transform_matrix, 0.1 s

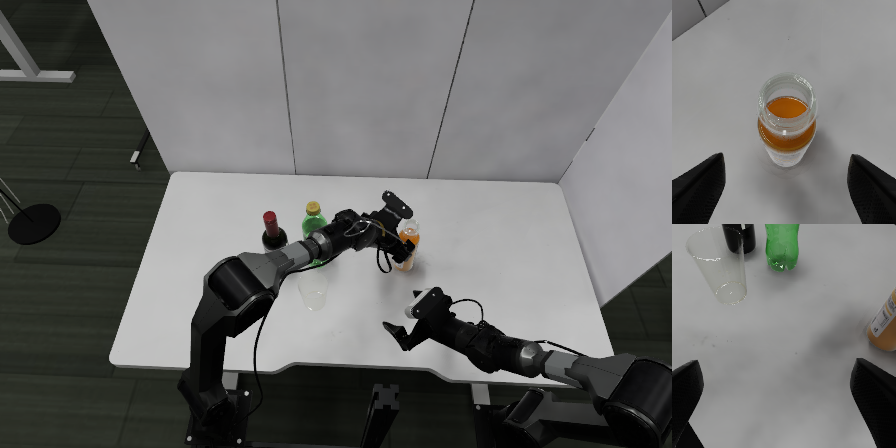R 207 -79 136, 54 61 -58, 75 -66 0, 94. L 372 -64 171, 43 -46 -77, -73 -68 0, 79. Camera -179 37 1024, 56 4 -82, 6 -100 -1
right matrix: 0.387 0.749 0.538 0.207 0.433 -0.663 0.611 -0.079 0.814 -0.003 -0.581 0.136; gripper: 0.094
left matrix: 0.531 -0.731 0.429 0.372 -0.564 -0.682 -0.465 -0.064 0.633 0.005 -0.774 0.171; gripper: 0.079

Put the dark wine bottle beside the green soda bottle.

right matrix: 0.388 0.748 0.538 0.208 0.432 -0.663 0.611 -0.079 0.814 -0.004 -0.581 0.136; gripper: 0.095
left matrix: 0.532 -0.720 0.445 0.348 -0.552 -0.694 -0.463 -0.031 0.642 0.001 -0.767 0.177; gripper: 0.088
